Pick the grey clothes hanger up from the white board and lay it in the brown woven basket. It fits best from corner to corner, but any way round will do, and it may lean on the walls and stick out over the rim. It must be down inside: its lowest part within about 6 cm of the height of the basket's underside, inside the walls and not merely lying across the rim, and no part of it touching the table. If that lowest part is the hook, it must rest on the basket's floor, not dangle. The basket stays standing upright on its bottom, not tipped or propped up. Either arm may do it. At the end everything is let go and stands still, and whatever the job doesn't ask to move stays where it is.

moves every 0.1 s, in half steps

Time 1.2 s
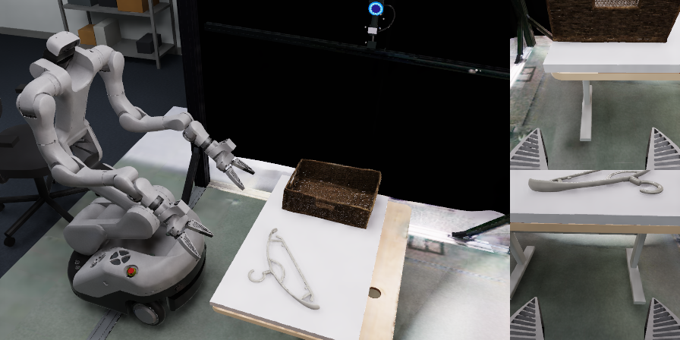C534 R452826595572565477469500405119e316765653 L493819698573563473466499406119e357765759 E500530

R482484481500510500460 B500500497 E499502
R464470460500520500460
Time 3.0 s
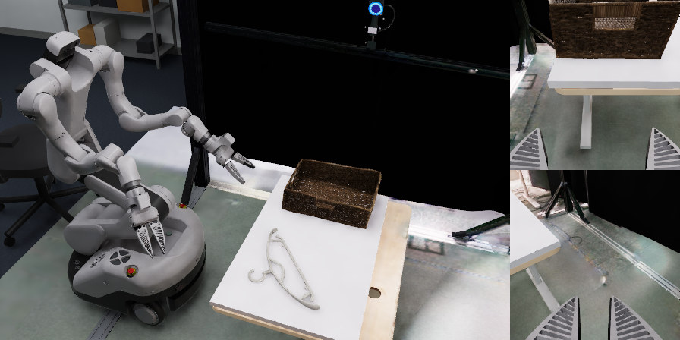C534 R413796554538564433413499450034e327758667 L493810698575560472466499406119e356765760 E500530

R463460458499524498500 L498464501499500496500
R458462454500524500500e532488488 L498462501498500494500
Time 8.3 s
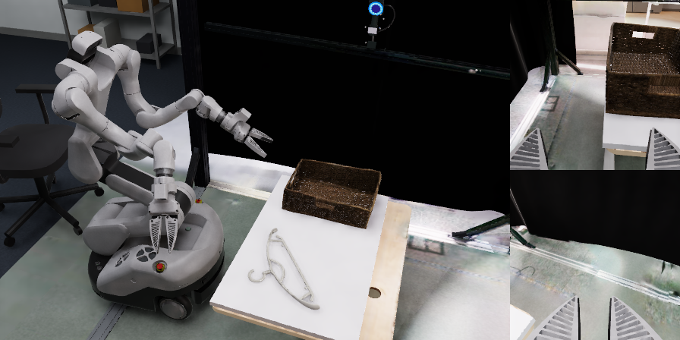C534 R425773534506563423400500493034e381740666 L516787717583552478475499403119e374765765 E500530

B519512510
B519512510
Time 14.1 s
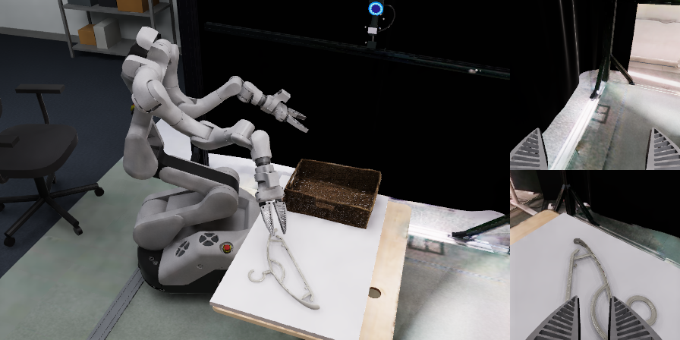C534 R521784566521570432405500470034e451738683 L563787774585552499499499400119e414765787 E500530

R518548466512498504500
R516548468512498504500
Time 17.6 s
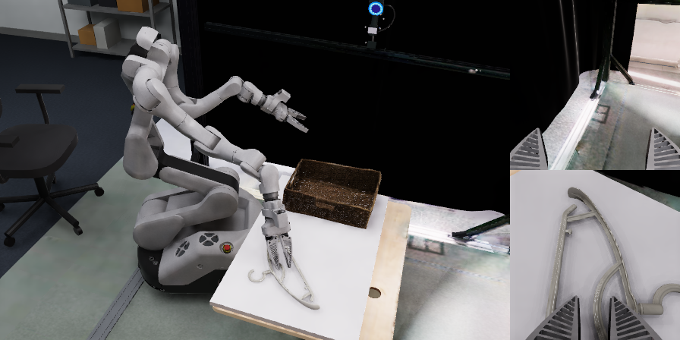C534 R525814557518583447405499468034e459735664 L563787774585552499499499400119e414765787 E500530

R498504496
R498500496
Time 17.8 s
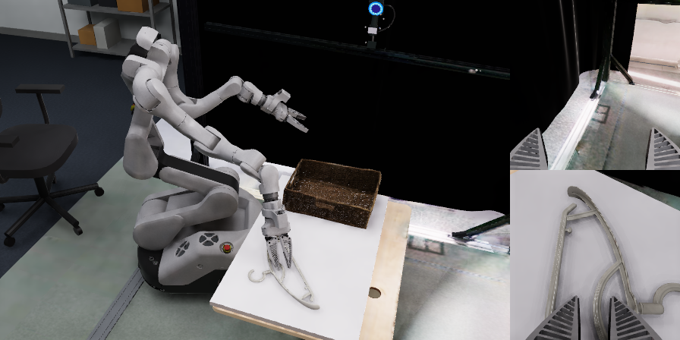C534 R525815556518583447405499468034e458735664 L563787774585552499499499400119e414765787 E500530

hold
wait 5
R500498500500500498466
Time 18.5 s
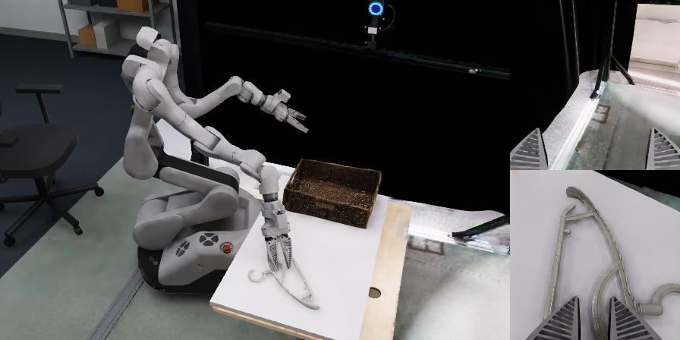C534 R525814556518582446405500468024e458735664 L563787774585552499499499400119e414765787 E500530

R500500500500500498466
R500502502500500500486
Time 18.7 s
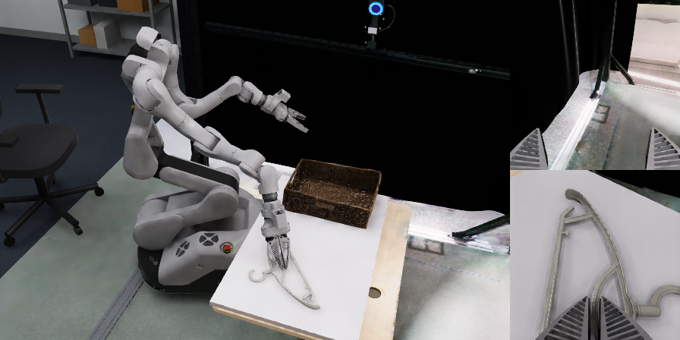C534 R525814556518582446405500468010e458735664 L563787774585552499499499400119e414765787 E500530

R500502502500500500491
R500502502500500500491
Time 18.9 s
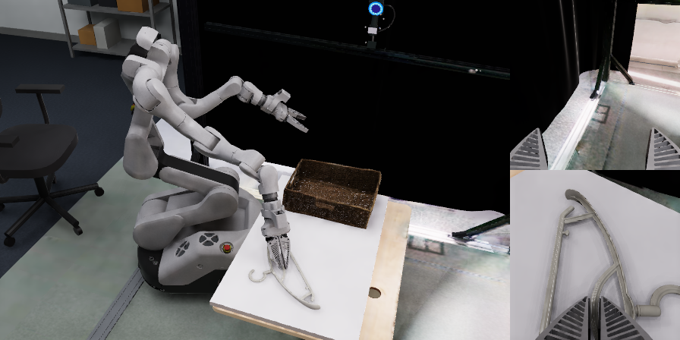C534 R525814556518582446405500468010e458735664 L563787774585552499499499400119e414765787 E500530

R500502502500498500491
hold
hold
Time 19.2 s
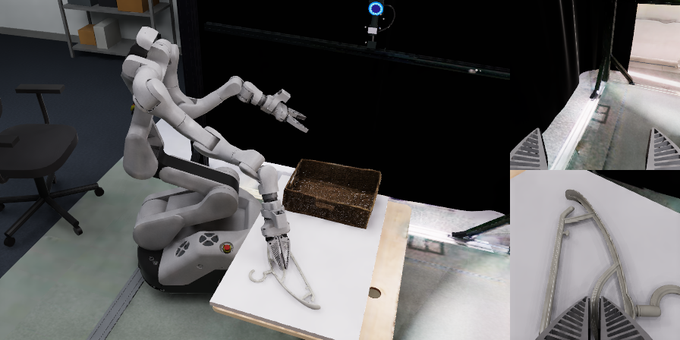C534 R525814556519582446405501468010e458735665 L563787774585552499499499400119e414765787 E500530

R502456508496500500491
R504412512492500498491
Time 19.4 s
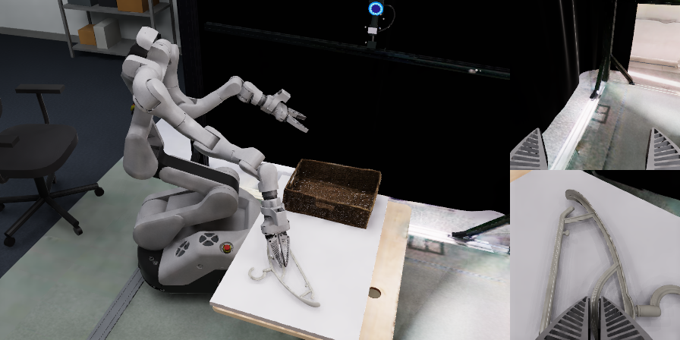C534 R525810557519581445405500468010e458735667 L563787774585552499499499400119e414765787 E500530

R514390524486500494491
R518392534482500494491
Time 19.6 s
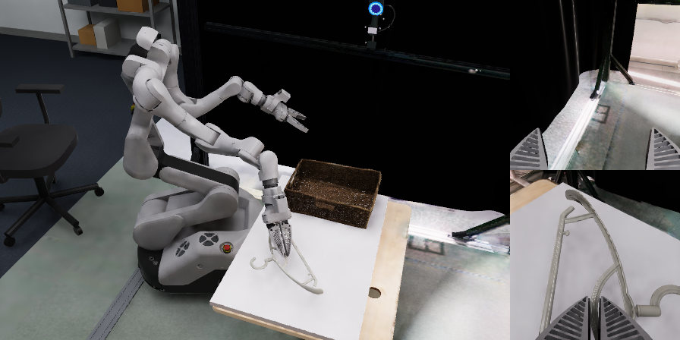C534 R527798559521577440405500468010e458734672 L563787774585552499499499400119e414765787 E500530

R525404552480500494491
R527414560480500494491
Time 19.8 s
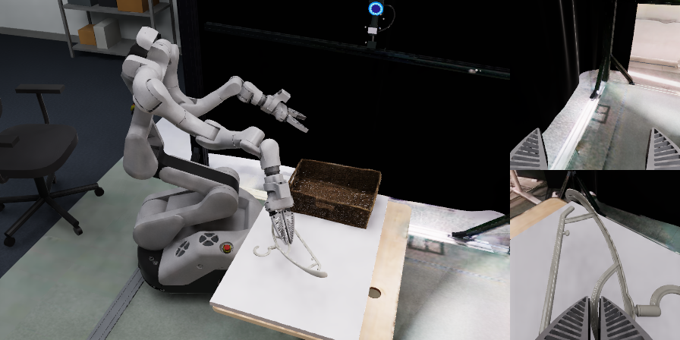C534 R530788564522573435405500468010e457734679 L563787774585552499499499400119e414765787 E500530

R516450538488500496491
R502486512
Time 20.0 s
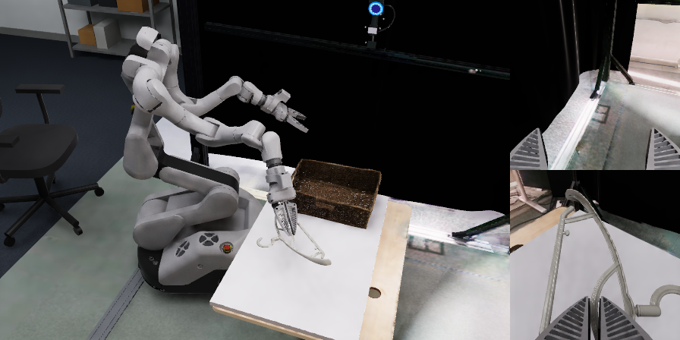C534 R532785568523571433406500467010e455734683 L563787774585552499499499400119e414765787 E500530

R494496496
R496494494
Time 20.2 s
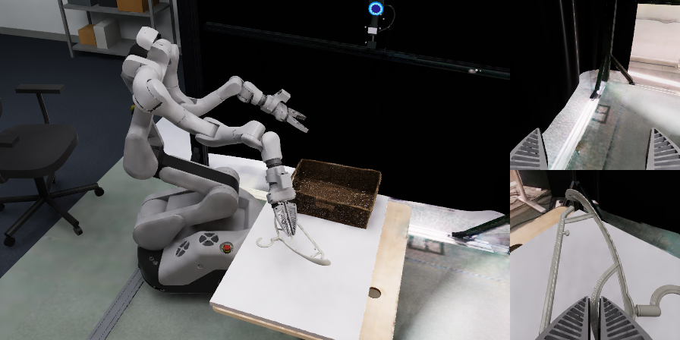C534 R531785568523571433406500467010e455734683 L563787774585552499499499400119e414765787 E500530

R496494494
R496494494
R498496496
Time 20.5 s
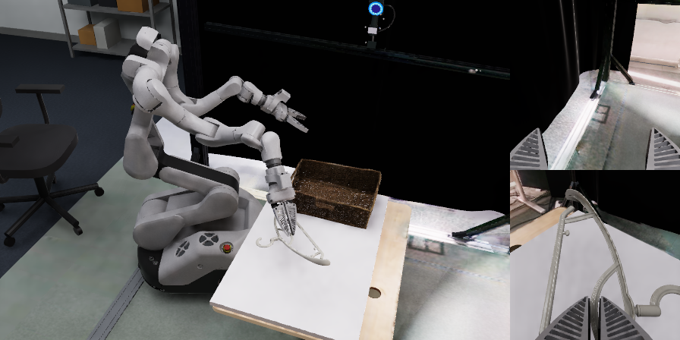C534 R531785568523570433405500467010e455734683 L563787774585552499499499400119e414765787 E500530

R498496498
hold
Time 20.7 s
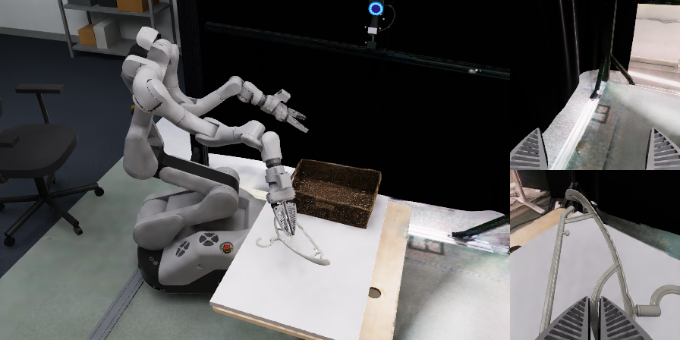C534 R531784568523570432405500468010e455734683 L563787774585552499499499400119e414765787 E500530

hold
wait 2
R518464524500490498491
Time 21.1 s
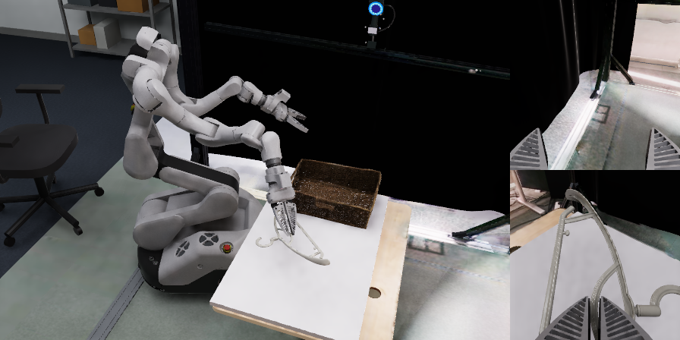C534 R531783568524570432406500467010e455734683 L563787774585552499499499400119e414765787 E500530

R536426546500480496491
R551420564500476494491
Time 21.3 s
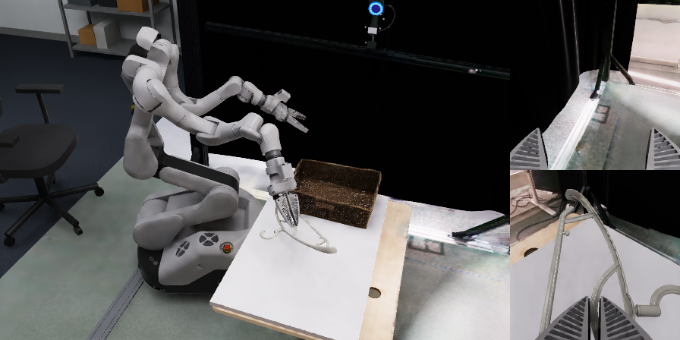C534 R535775573529569434408501460010e455733685 L563787774585552499499499400119e414765787 E500530

R557426571500476494491
R553446567500478496491
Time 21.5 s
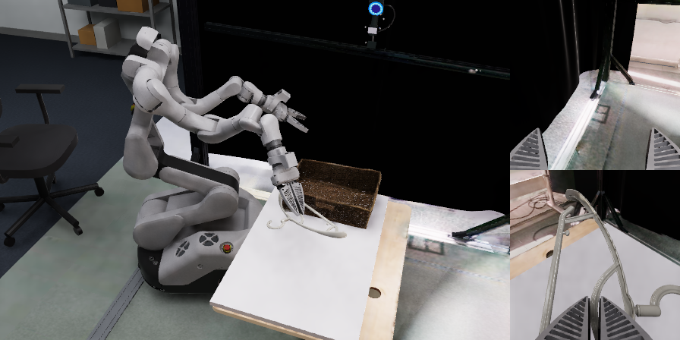C534 R541768580536568436412502453010e455732686 L563787774585552499499499400119e414765787 E500530

R547460560500482496491
R545466556500482496491
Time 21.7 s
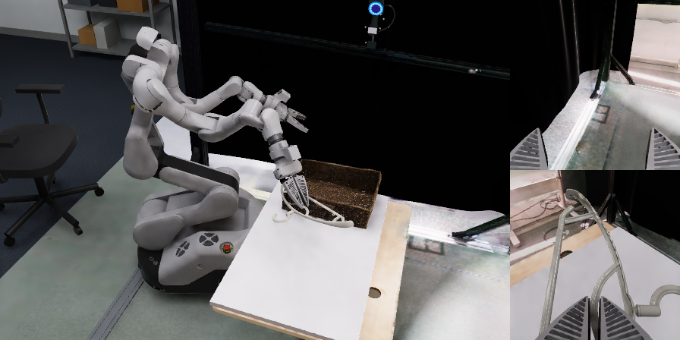C534 R545764585540567438415502448010e455731688 L563787774585552499499499400119e414765787 E500530

R532478538500488496491
R530480540502488498491
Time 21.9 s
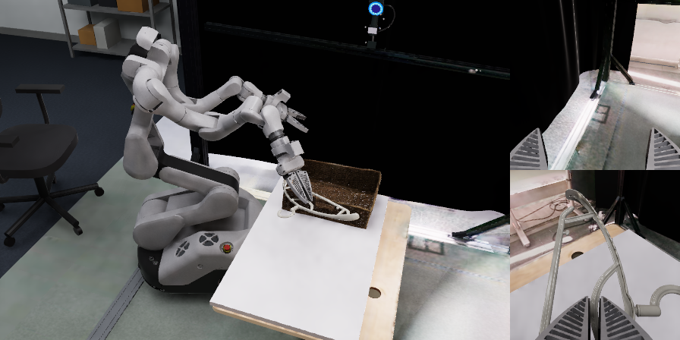C534 R547762588543566439417503445010e455730690 L563787774585552499499499400119e414765787 E500530

R539476552500486498491
R555472571502480496491
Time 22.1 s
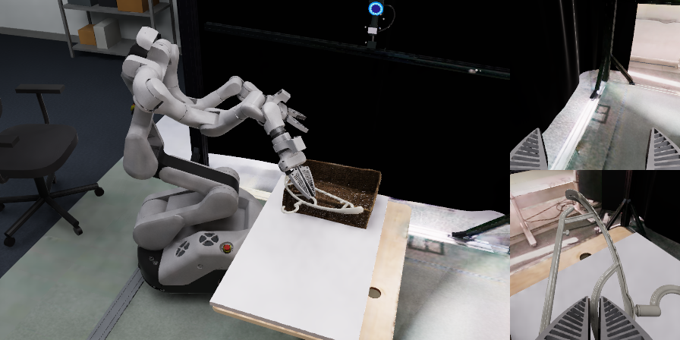C534 R552759593546566440419503441010e455727693 L563787774585552499499499400119e414765787 E500530

R534484546502486498491
R532490542502486500491
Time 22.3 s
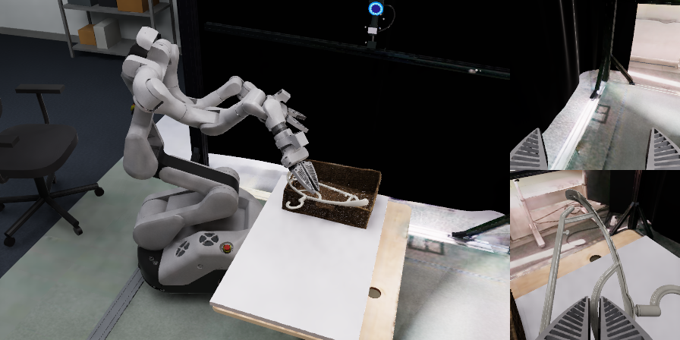C534 R555757597549565442422504438010e455727694 L563787774585552499499499400119e414765787 E500530

R541488556502484500491
R549484566504480498491
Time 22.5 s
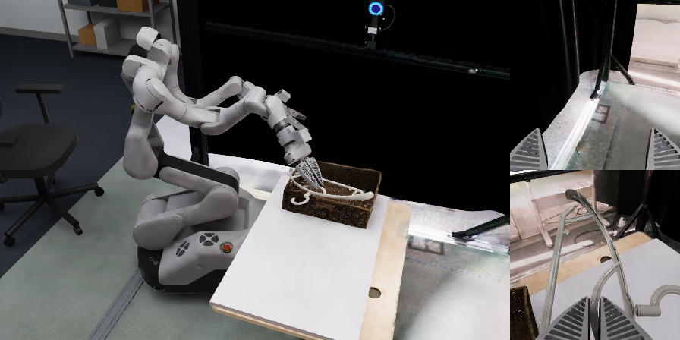C534 R559755603553564444425504434010e455727694 L563787774585552499499499400119e414765787 E500530

R528492542504486500491
R528496544502486500491
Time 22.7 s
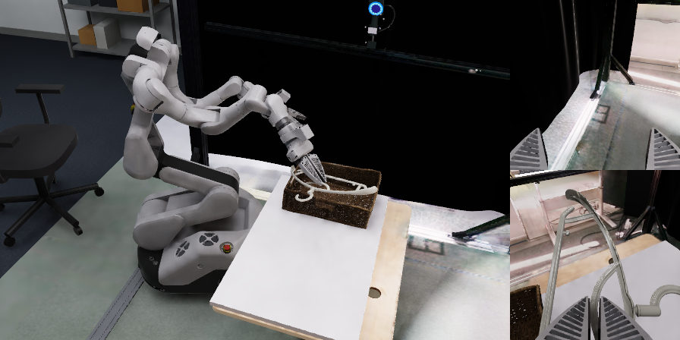C534 R562754606555563445427505432010e455727695 L563787774585552499499499400119e414765787 E500530

R539492556502482500491
R547492566502480500491
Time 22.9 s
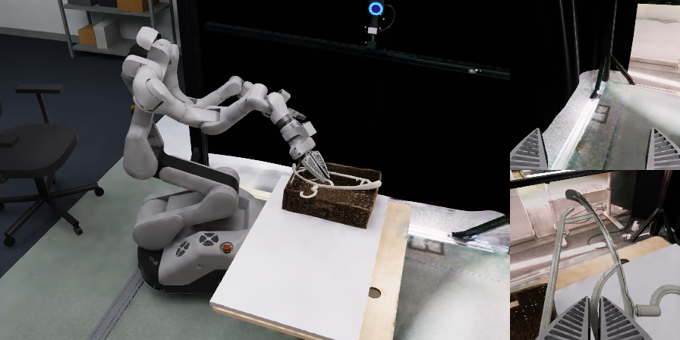C534 R566754611558563448431505428010e454727695 L563787774585552499499499400119e414765787 E500530

R532494546504486500491
R532494546502486500491
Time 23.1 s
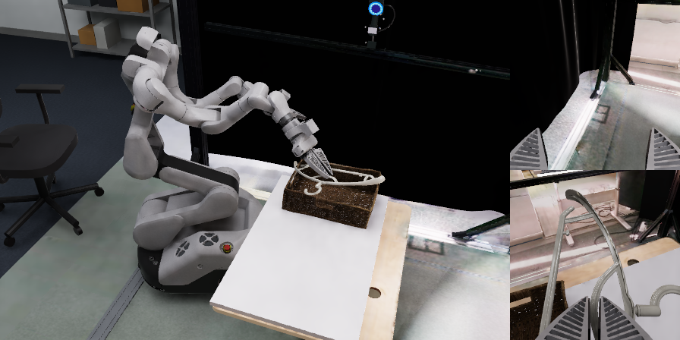C534 R569753616560563451434505425010e454726695 L563787774585552499499499400119e414765787 E500530

R541494558502482500491
R547492564502480498491
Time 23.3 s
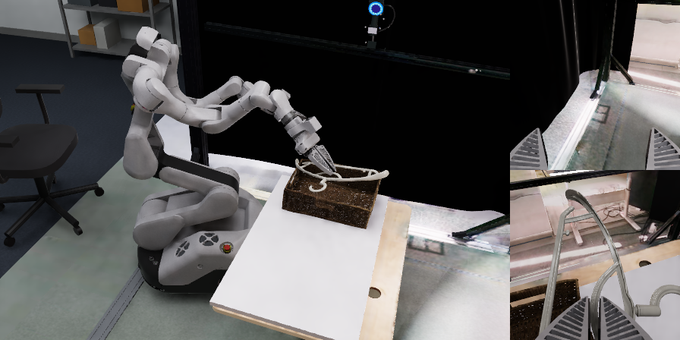C534 R574753621564562455438506421010e455726696 L563787774585552499499499400119e414765787 E500530

R530494542500488498491
R530498542500490498491
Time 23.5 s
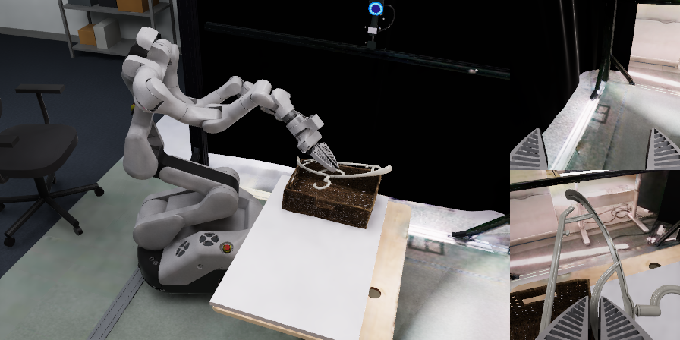C534 R576752625566562457441506419010e455725696 L563787774585552499499499400119e414765787 E500530

R543500556500486498491
R549500566500482498491e504508484
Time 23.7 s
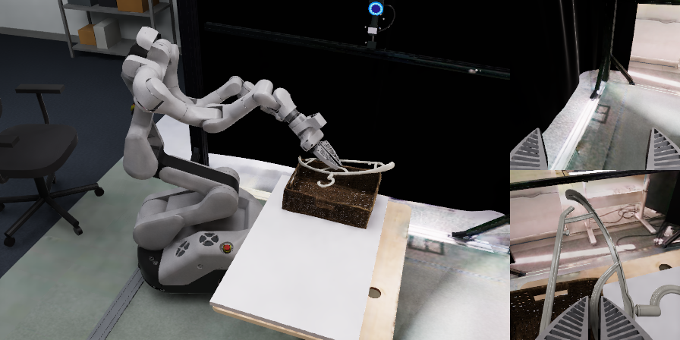C534 R581753632568562461446506416010e455725696 L563787774585552499499499400119e414765787 E500530

R534496544500488496491e504510482
R528504528498492498491
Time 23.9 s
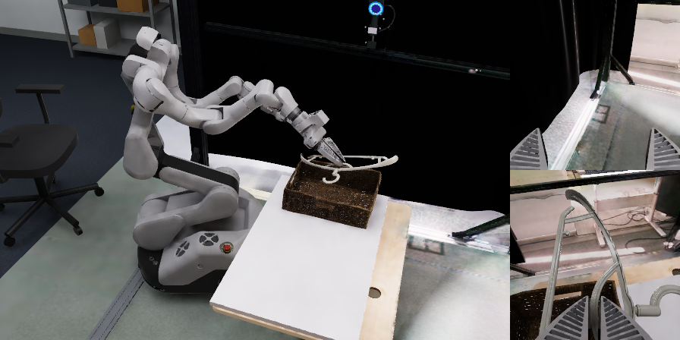C534 R584752635570561462449506414010e455726694 L563787774585552499499499400119e414765787 E500530

R536512548500486498491
R547510566500482496491
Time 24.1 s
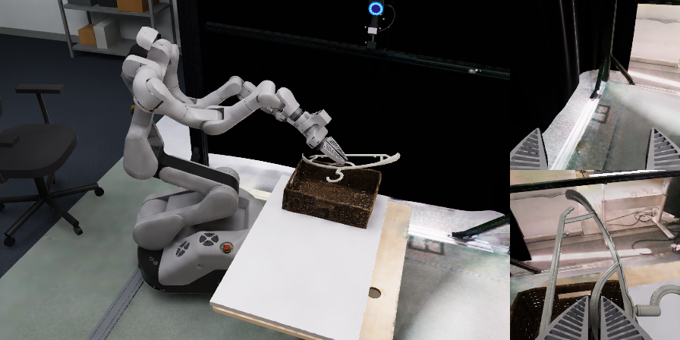C534 R588753641572560466454506412010e455727694 L563787774585552499499499400119e414765787 E500530

R530504540500490498491
R528518540500490498491e502518478
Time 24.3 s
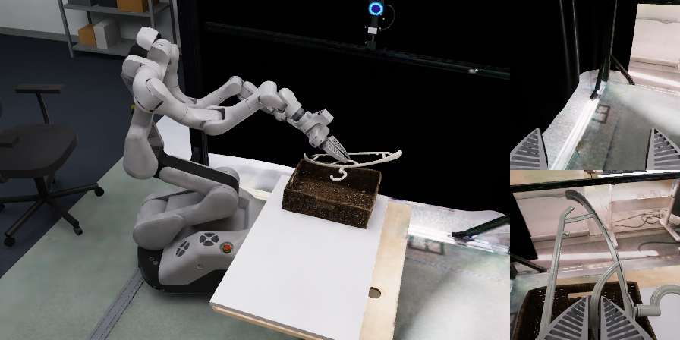C534 R591754645574559469457506410010e455728693 L563787774585552499499499400119e414765787 E500530

R536524552500486496491e500526470
R534538546498486498491
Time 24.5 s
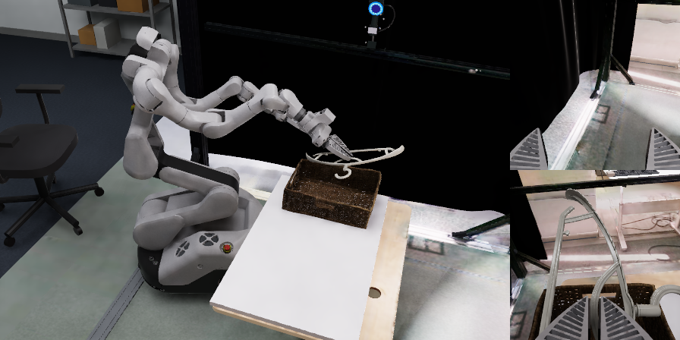C534 R595756651576558472462506408010e455730690 L563787774585552499499499400119e414765787 E500530

R520526526500490500491
R510540522
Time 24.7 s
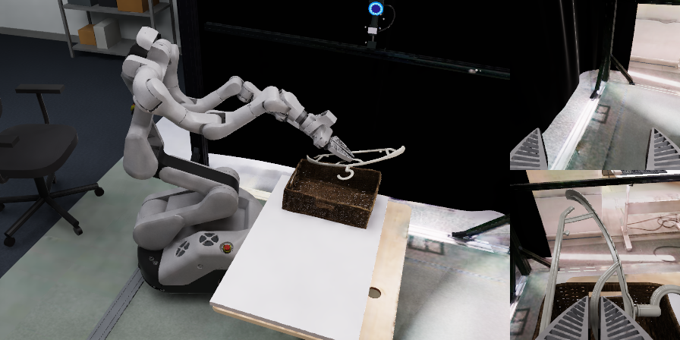C534 R597759653577558474464506407010e454731689 L563787774585552499499499400119e414765787 E500530

R506560520
R504576528502496500491e478540482
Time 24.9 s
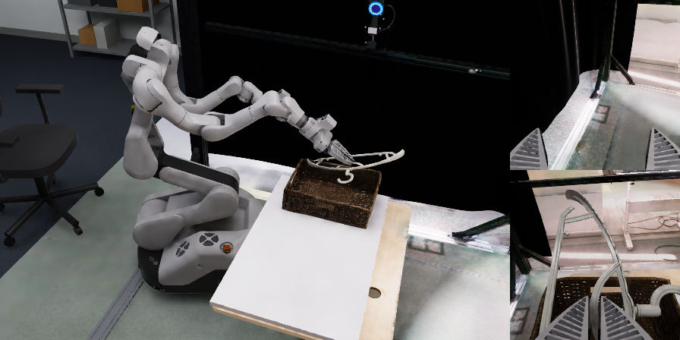C534 R597765656578558475465507406010e453734689 L563787774585552499499499400119e414765787 E500530

R496578522e476544476
R488582496
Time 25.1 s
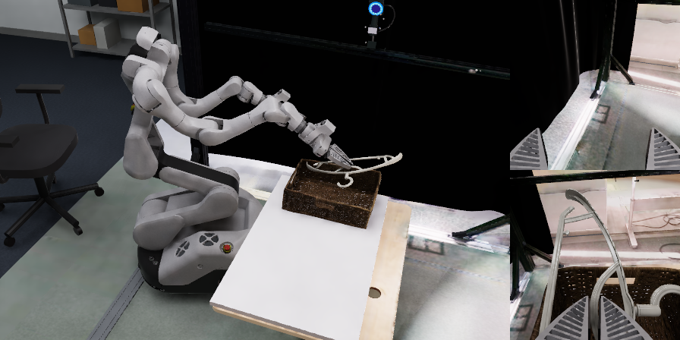C534 R597772657578558476466507406010e451738687 L563787774585552499499499400119e414765787 E500530

R488576498
R492554506
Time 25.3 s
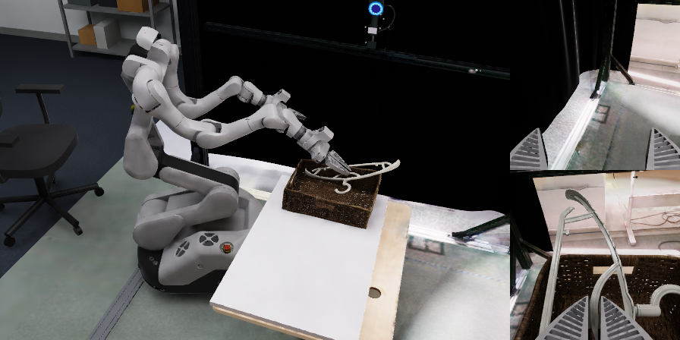C534 R596779656578558475465506406010e448740686 L563787774585552499499499400119e414765787 E500530

R494544506
R496540506e488522480
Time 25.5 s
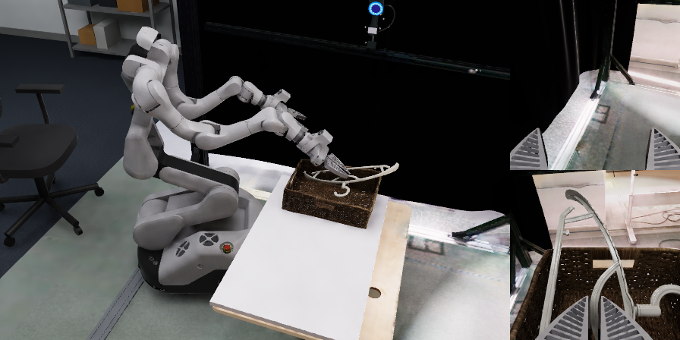C534 R596783658578558476466507406010e447742685 L563787774585552499499499400119e414765787 E500530

R494538506e488522478
R494534492
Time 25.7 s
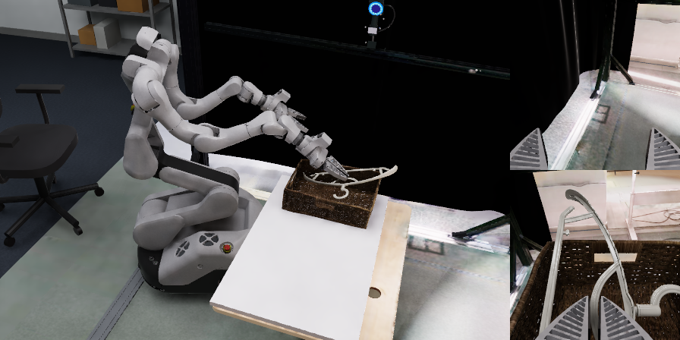C534 R595786657578558476466506406010e446744683 L563787774585552499499499400119e414765787 E500530

R496526498
R498522504
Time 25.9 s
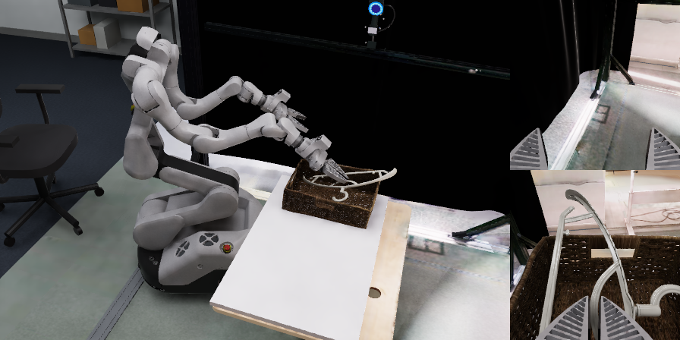C534 R594789657578558475465506406010e445745683 L563787774585552499499499400119e414765787 E500530

R498516506
R498514506
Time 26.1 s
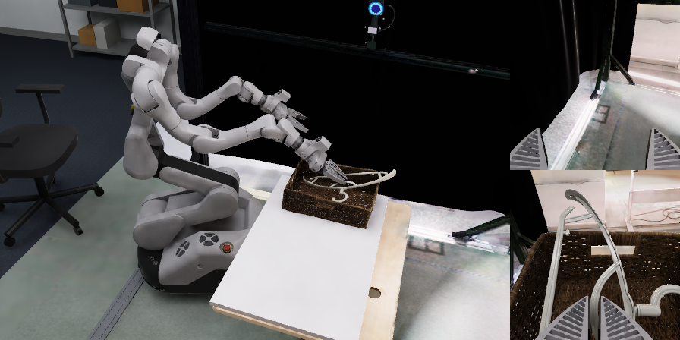C534 R594790657578558475465506406010e445745683 L563787774585552499499499400119e414765787 E500530

R500512506e496508486
R500514504e498508484
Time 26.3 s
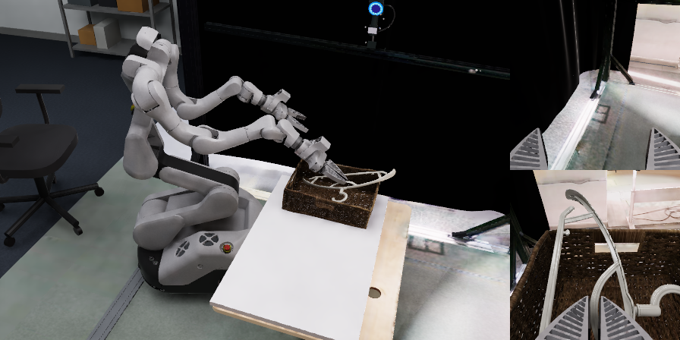C534 R594791658578558476466507406010e445746682 L563787774585552499499499400119e414765787 E500530

R498514494
R498510500
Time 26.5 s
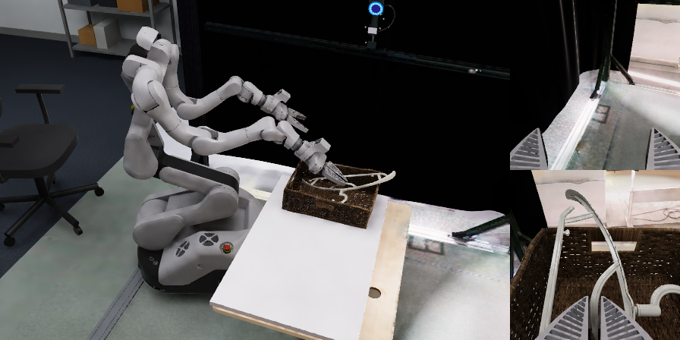C534 R594792657578558475466506406010e444746681 L563787774585552499499499400119e414765787 E500530

R500506504
R500502504
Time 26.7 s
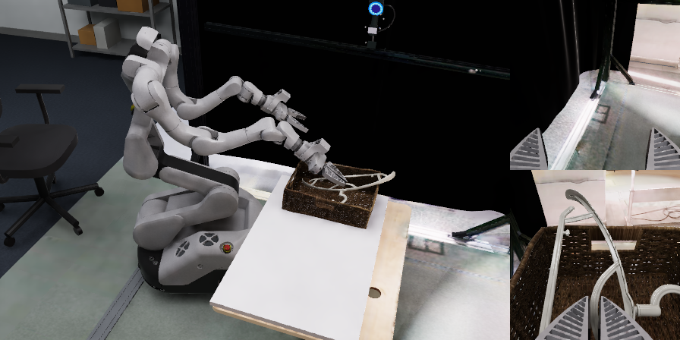C534 R594793657578558475466506406010e444746681 L563787774585552499499499400119e414765787 E500530

hold
hold
hold
